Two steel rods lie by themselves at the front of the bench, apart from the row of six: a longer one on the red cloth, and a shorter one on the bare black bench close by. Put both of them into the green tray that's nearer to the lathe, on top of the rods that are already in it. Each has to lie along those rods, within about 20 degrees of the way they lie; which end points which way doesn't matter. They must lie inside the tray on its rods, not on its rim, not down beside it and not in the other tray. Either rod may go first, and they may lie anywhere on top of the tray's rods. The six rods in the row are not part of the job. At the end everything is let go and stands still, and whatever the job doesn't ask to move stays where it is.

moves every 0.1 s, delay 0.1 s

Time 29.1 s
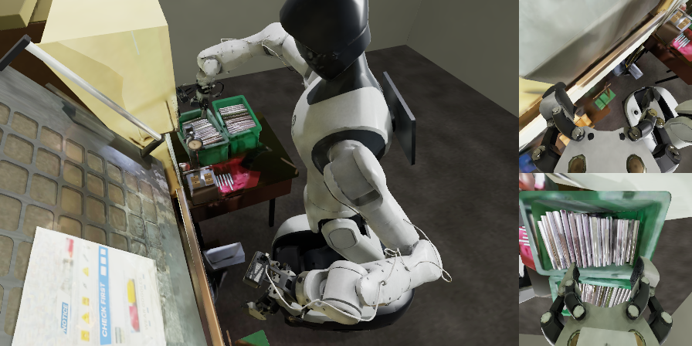C547 R426720550470594483449499586096e519636558 L495689327426561529534497594120e603687343

hold
hold
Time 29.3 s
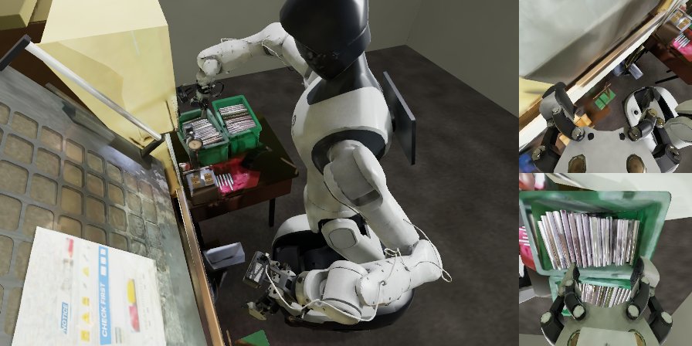C547 R426720550470594483449499586096e519636558 L495689327426561529534497594120e603687343

hold
hold
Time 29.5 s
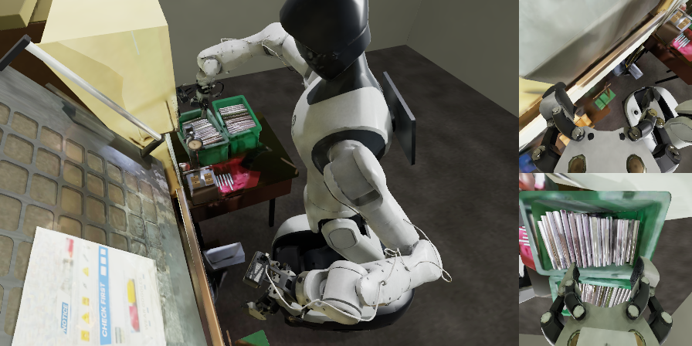C547 R426720550470594483449499586096e519636558 L495689327426561529534497594120e603687343

done
